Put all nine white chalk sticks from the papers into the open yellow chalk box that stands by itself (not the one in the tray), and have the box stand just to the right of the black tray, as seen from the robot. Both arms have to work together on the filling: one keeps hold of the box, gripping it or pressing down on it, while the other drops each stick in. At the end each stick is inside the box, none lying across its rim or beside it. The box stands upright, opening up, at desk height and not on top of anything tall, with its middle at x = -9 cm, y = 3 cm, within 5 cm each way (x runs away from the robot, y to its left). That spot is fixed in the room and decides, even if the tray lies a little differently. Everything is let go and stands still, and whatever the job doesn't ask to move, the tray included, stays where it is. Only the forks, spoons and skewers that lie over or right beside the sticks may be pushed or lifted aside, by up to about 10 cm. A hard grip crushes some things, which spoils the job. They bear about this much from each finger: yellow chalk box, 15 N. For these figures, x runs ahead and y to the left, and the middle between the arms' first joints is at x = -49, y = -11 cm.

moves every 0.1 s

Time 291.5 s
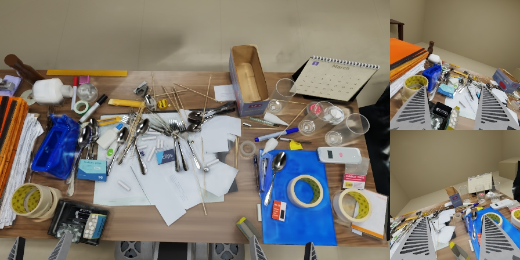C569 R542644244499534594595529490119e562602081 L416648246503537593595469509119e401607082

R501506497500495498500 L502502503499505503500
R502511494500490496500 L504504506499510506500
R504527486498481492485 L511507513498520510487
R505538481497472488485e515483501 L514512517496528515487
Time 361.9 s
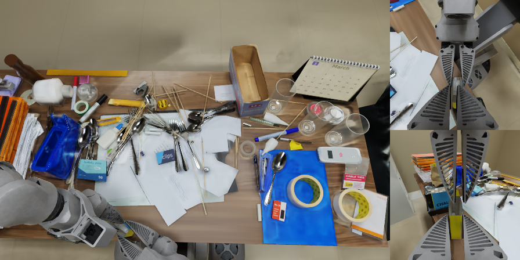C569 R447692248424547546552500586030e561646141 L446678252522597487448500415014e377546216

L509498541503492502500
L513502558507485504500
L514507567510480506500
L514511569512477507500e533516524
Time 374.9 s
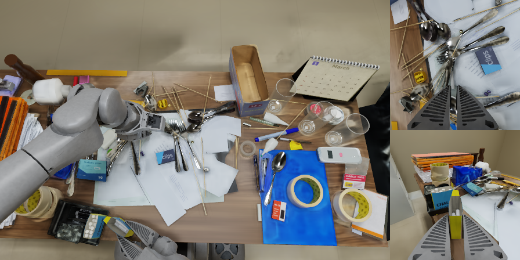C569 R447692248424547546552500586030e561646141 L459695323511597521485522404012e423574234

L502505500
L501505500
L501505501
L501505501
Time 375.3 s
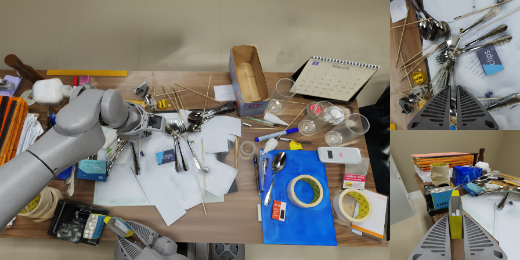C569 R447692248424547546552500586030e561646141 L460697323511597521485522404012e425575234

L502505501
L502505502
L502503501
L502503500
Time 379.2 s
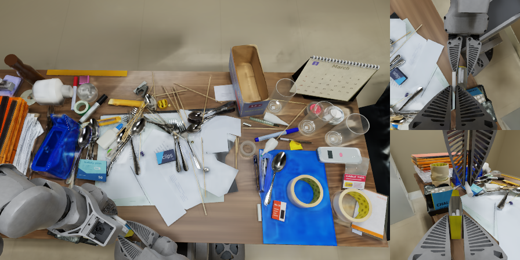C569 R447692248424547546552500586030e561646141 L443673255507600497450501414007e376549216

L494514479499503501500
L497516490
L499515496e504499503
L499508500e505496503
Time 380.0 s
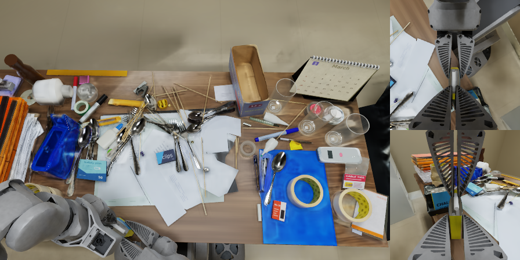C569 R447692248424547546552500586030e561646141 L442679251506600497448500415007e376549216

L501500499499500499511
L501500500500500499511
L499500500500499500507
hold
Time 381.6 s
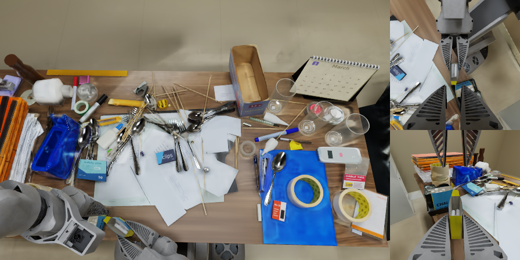C569 R447692248424547546552500586030e561646141 L438664253506600497448500414034e374540210

hold
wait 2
R500500500500499500520
R500500500500499500520
R501500501500500500511
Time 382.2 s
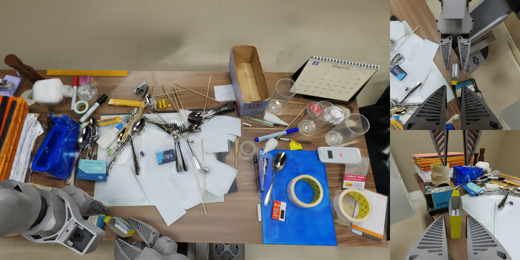C569 R447692248424547545551500586048e561646141 L438664254506600497448500414034e374540210

hold
hold
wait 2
R507495496
R513490492
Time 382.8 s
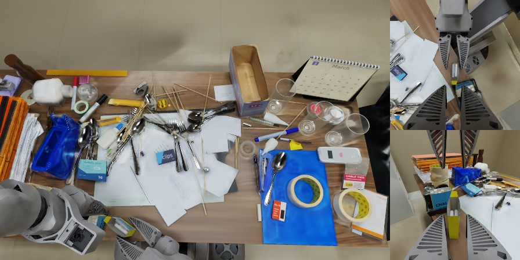C569 R449690249424546546552500586048e563645140 L438664254506600497448500414034e374540210

R520486486
R525485483
R529484486
R532484489
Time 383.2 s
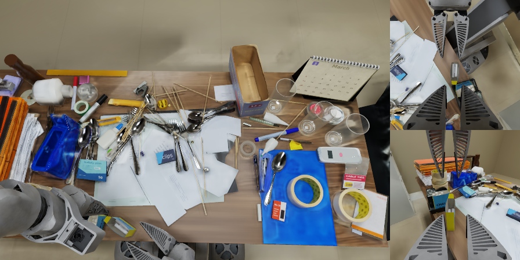C569 R460681245424546546552500585048e571640136 L438664254506600497448500414034e374540210

R524490492
R514495492
R506498495
R500500496
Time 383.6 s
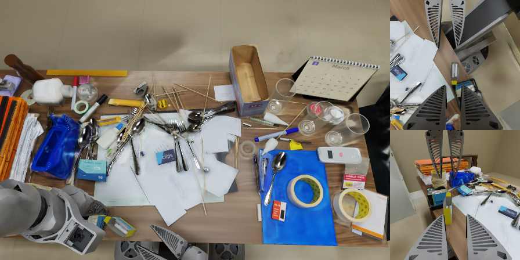C569 R466679244424547546552500586048e576637134 L438664254506600497448500414034e374540210

R499500498
R499500498
R499501498
hold
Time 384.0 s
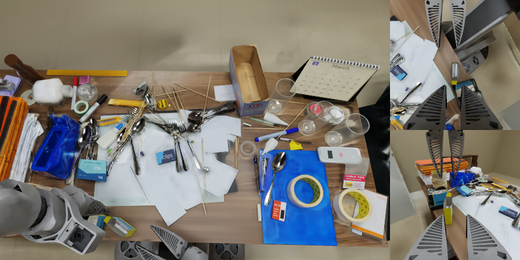C569 R465679244424547546551500586048e576637134 L438664254506600497448500414034e374540210

hold
hold
hold
hold
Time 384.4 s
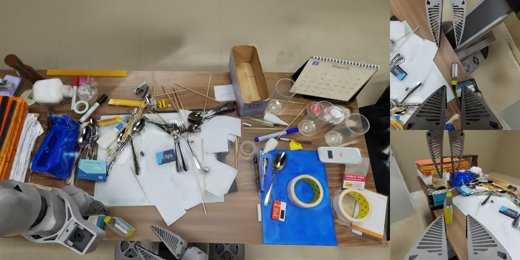C569 R465679243424547545551500586048e576636133 L438664254506600497448500414034e374540210

hold
hold
hold
hold
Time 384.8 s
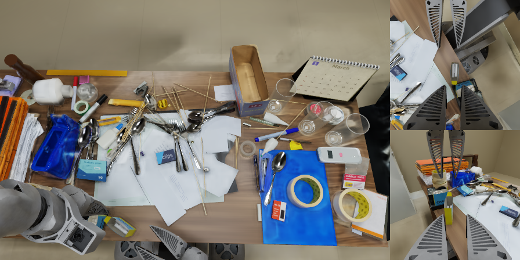C569 R465679243424547545551500586048e576636133 L438664254506600497448500414034e374540210

done
